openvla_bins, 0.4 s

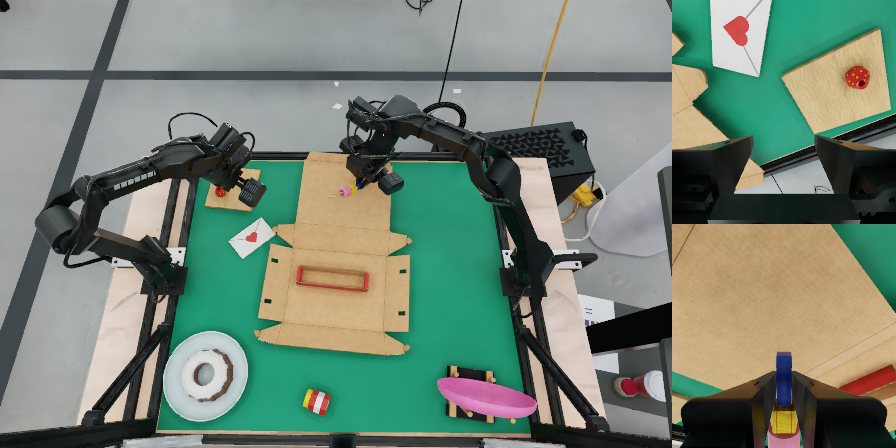R 66 -105 1029, -32 61 72, 63 71 -33, 11. L -240 -98 1019, 24 14 96, -82 -51 27, 62. Camera 1012, -1 -40 -91

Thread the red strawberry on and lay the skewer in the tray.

128 128 128 128 128 128 0 112 124 137 116 117 127 199
